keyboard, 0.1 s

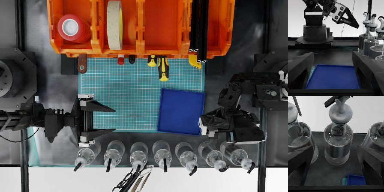R 233 694 -184, 2 53 -85, -100 -2 -4, 55. L -93 688 -115, 98 -21 0, 0 0 -100, 47. Camera 866, 0 100 -7, 100 0 0

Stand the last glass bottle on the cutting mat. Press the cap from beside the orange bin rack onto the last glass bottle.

L> x1
